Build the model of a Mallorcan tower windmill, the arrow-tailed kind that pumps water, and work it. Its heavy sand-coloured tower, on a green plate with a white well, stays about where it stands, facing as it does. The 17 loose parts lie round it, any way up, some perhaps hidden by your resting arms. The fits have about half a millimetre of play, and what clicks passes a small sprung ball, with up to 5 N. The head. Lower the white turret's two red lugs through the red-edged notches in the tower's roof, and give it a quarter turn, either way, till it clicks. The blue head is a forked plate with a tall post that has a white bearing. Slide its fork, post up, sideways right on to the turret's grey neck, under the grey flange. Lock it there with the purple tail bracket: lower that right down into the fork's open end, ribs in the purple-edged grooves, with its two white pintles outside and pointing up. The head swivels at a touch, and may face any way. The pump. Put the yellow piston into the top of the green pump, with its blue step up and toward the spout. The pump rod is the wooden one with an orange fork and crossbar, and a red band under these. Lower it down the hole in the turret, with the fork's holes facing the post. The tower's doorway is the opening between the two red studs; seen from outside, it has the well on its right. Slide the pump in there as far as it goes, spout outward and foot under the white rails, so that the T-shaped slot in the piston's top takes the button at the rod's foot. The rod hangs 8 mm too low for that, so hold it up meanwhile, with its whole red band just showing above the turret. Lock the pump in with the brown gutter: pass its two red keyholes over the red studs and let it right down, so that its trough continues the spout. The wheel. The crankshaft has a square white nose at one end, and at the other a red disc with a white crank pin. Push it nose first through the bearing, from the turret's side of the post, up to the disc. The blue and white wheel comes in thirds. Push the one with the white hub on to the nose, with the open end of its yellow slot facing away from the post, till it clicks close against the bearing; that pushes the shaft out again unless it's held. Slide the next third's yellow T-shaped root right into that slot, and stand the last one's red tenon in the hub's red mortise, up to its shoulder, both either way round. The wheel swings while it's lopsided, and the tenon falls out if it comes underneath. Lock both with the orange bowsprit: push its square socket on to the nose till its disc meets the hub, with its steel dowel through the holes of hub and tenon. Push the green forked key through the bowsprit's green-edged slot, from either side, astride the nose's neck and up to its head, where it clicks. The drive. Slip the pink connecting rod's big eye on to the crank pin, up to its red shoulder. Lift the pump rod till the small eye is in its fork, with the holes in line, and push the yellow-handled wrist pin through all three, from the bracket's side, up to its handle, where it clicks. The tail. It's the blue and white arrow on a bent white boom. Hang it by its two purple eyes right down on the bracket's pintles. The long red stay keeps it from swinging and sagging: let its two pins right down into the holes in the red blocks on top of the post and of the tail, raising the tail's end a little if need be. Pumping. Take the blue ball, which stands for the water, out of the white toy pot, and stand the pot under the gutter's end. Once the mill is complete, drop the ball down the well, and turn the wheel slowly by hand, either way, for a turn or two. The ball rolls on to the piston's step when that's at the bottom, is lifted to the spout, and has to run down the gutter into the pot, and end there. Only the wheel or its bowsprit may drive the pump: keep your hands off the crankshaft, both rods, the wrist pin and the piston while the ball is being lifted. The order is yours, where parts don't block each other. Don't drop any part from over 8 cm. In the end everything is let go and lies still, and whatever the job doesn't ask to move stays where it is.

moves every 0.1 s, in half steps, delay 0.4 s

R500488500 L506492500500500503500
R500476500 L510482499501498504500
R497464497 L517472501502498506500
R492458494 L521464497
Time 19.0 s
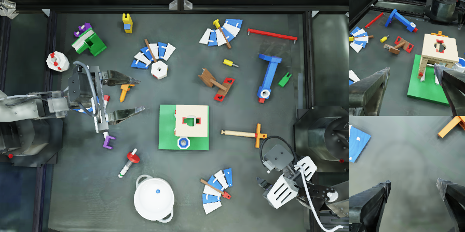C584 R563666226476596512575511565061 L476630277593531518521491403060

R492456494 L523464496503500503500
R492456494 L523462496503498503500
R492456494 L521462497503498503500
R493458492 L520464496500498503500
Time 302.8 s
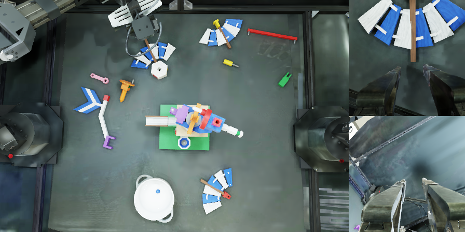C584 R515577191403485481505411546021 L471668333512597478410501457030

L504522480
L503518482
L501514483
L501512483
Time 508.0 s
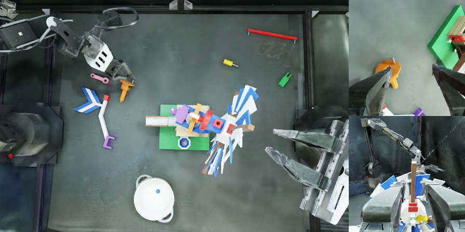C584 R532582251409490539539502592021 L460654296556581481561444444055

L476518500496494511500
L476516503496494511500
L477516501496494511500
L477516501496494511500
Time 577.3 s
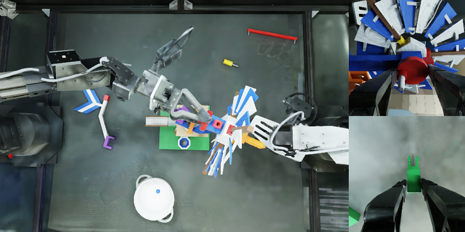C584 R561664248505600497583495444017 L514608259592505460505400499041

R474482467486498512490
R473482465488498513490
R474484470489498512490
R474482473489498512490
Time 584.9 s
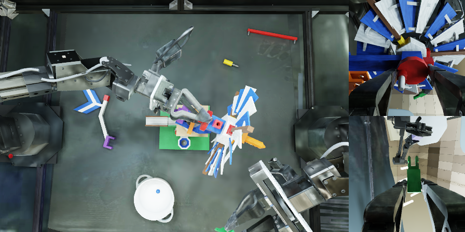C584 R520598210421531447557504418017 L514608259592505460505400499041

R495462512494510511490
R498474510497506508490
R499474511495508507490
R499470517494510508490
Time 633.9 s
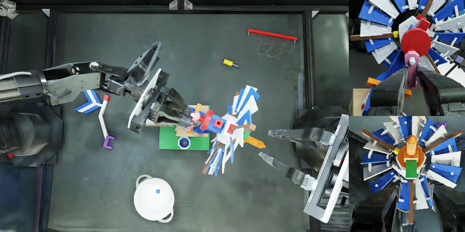C584 R536596249433567531457499410032 L508615260591505460468448421010

hold
hold
hold
hold
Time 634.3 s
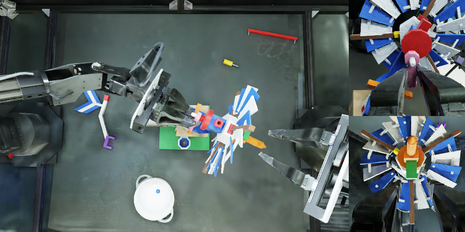C584 R536596249433567531457499410032 L508615260591505460468448421010

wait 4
L500500500512502495490
L500500503522504492490
L501500504531506489490
L501502502531506489490
L500502503531504487490
L500500500529504485490
L501500502529502485490
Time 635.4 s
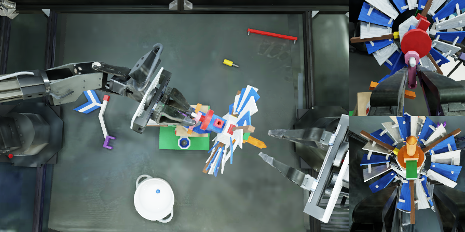C584 R536596249433567531457499410032 L508615261591506459465459416010

L501500502528502486490
L501500502529502488490
L501500502529502488490
L500500500519502491490
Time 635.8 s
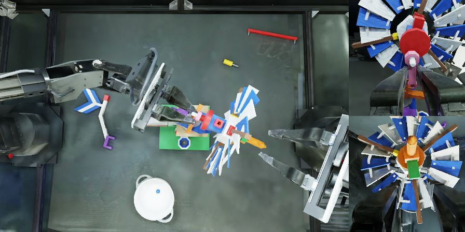C584 R536596249433567531457499410032 L509615262591506459461477411010

L500500497507502496490
hold
L499500496
hold
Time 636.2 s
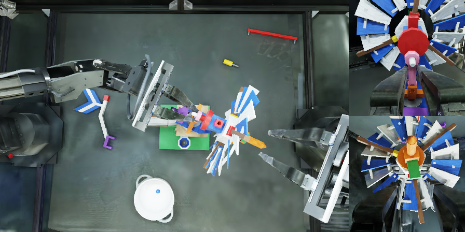C584 R536596249433567531457499410032 L509615262591506460460497408010

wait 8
L499500498500500500515
L499500498500500500515
L500500500500500500512
L499500511
L499500514
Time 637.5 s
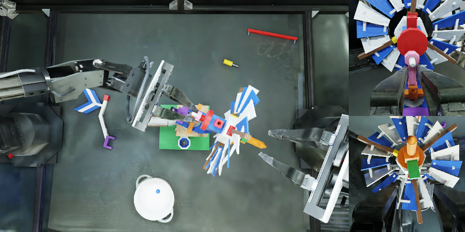C584 R536596249433567531457499410032 L509615262591506459459499409012

L498500513
L499500511
L486498517
L475498517
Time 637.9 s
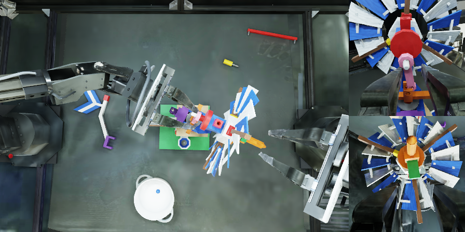C584 R536596249433567531457499410032 L509615260590506458458499409024

L475498511
L474498507
L474500504
L474500504
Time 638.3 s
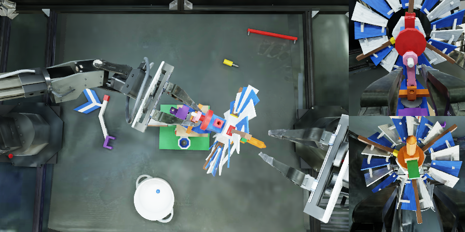C584 R536596249433567531457499410032 L509615262591506459459499409024

L477500504
L479502503
L479502503
L479500503
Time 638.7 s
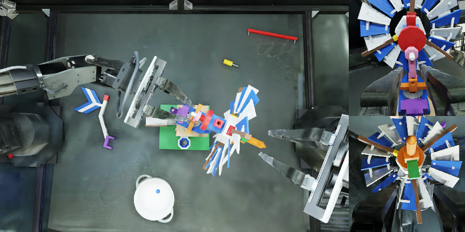C584 R536596249433567531457499410032 L505614265591506459459500409024

L481502503
L487502498
L492502497
L493504495
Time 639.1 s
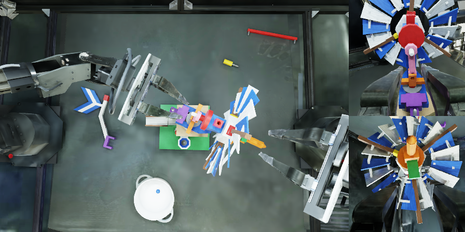C584 R536596249433567531457499410032 L502614266591506459459500409024

L493504495
L496504495
L497502497
L497502497
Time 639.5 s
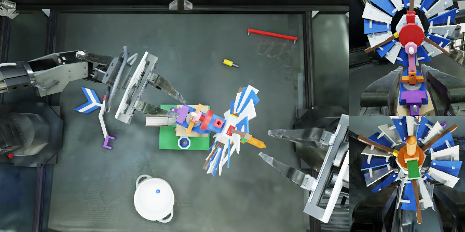C584 R536596249433567531457499410032 L501614266591506459459500409024

hold
hold
hold
hold
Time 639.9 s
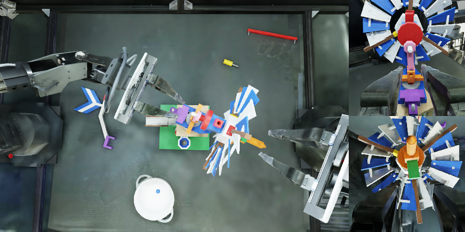C584 R536596249433567531457499410032 L500614266591506459459499409024

L513516524501498502500
L527530546504498505500
L532530555
L534532560504498505500
L535536562504498505500
L531530550
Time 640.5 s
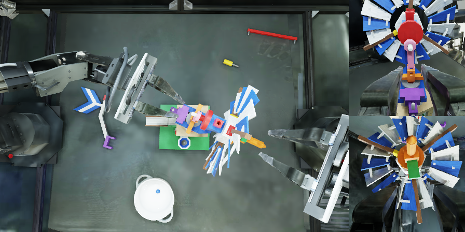C584 R536596249433567531457499410032 L501616267591507459459499409024

L530532553503498503500
L533538559504500505500
L534538563504498505500
L533542562504498505507
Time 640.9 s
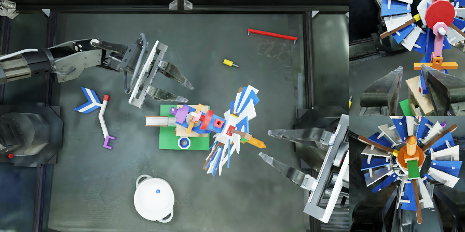C584 R536596249433567531457499410032 L507623278591511461461499408024

L534548560504498505507
L534552560504498505500
L524536546
L522538544504498502500
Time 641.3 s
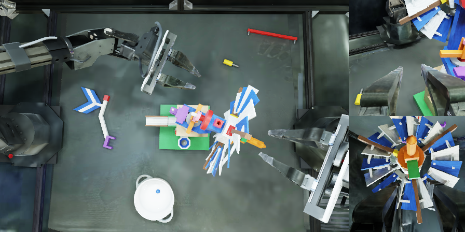C584 R536596249433567531457499410032 L512630287591515462461499408027

L525546547504498502500
L528556553505498503500
L520538541
L520540541
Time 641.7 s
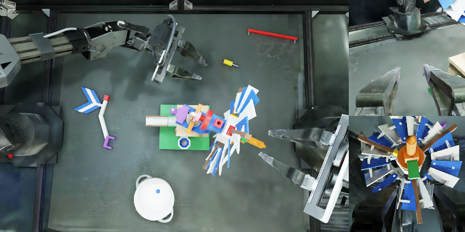C584 R536596249433567531457499410032 L516638295591518462462499408030

L524548546506498500500
L526558551505498503500
L520538541
L520536541
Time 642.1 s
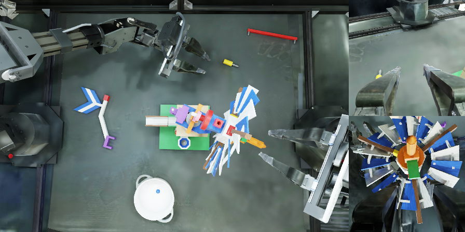C584 R536596249433567531457499410032 L520648302591521463463499407030

L521536540506498500500
L519538540
L517530535
L515522532503498500500
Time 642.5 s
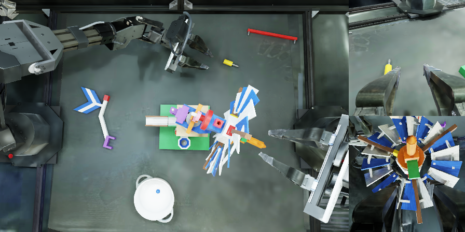C584 R536596249433567531457499410032 L523657308590523464463499407030

L511516528
L511512522
L509508519504500499500
L509504519
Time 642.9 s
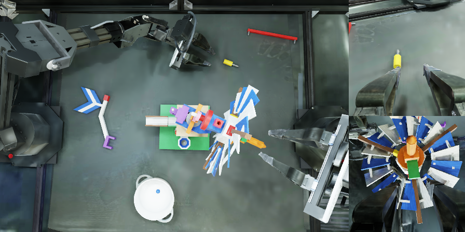C584 R536596249433567531457499410032 L525664313590524464463500407030

L509502519503498500500
L507502520
L509502519
L506498516
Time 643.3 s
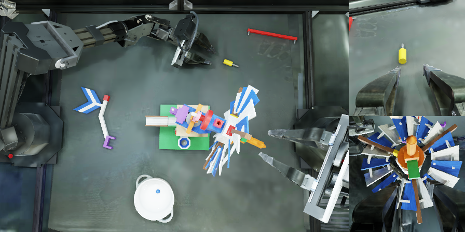C584 R536596249433567531457499410032 L527668315590525464463500407030

L503494513
L504490510
L504490510
L504488510
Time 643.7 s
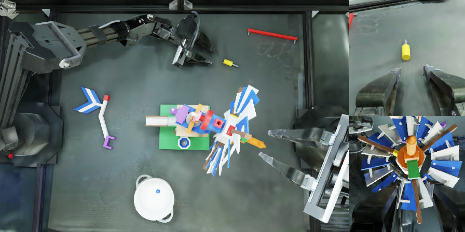C584 R536596249433567531457499410032 L527670317590526465464499407030

L504490510
L502492509
L502492506
L503494503
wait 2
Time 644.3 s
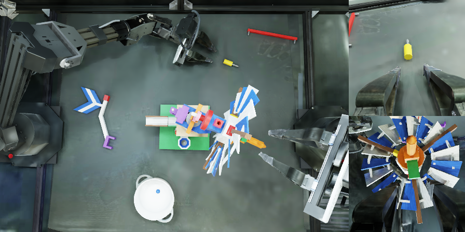C584 R536596249433567531457499410032 L527670317590526465464500407030

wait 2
L519504494
L534510487502502499500
L540516481
L530516477
L526512478
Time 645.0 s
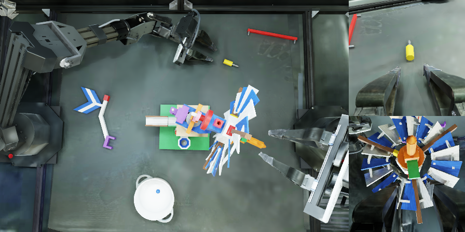C584 R536596249433567531457499410032 L528669319591526466465501406030

L522512483
L521512484
L520512483
L521510482
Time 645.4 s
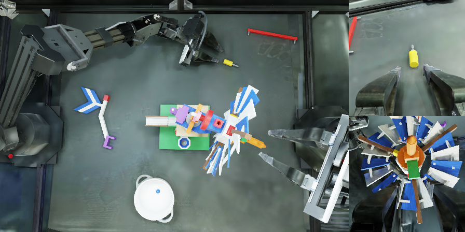C584 R536596249433567531457499410032 L533670317590525466464502407030

L518510484
L518508484
L517508486
L512506487
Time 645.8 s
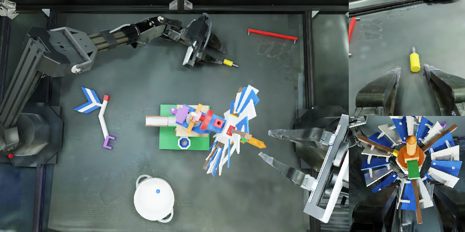C584 R536596249433567531457499410032 L536671316591525466464502407030

L508506485
L505506488
L505506488
L504506489498502501469
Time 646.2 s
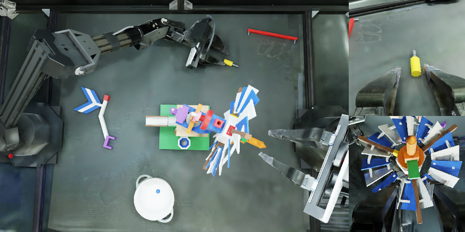C584 R536596249433567531457499410032 L538672316591525466464502407030

L504506489498502501469
L503504492498502501483
L502504493501502502487
L500504494500502500487
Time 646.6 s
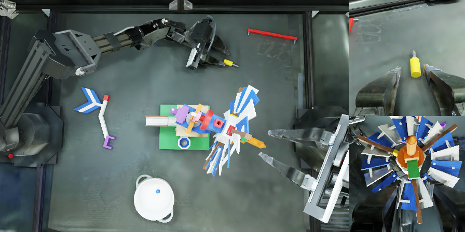C584 R536596249433567531457499410032 L538672315591525466464502407017

L499504496500502500487
L500502497
hold
hold
